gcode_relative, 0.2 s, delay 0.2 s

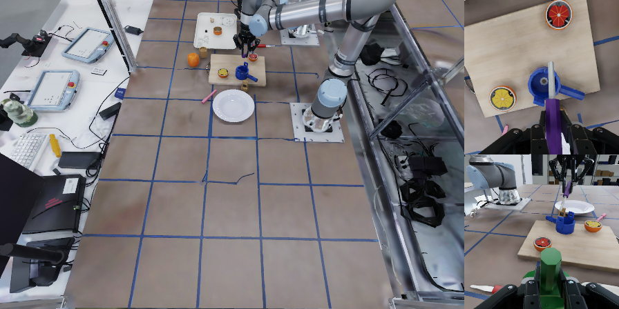R 360 -261 136, -18 89 -42, 98 20 -1, 21. L 380 72 176, 2 7 -100, -97 25 0, 19. Camera 462 1122 1000, -2 -48 -88, -100 -1 3

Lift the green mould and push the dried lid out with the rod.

T1 G91 G1 X10.5 Y20.1 Z-3.2 A-8.9 B-5.0 C11.2 S0.0
T2 G91 G1 X0.3 Y11.7 Z1.8 A0.0 B0.0 C0.0 S0.5
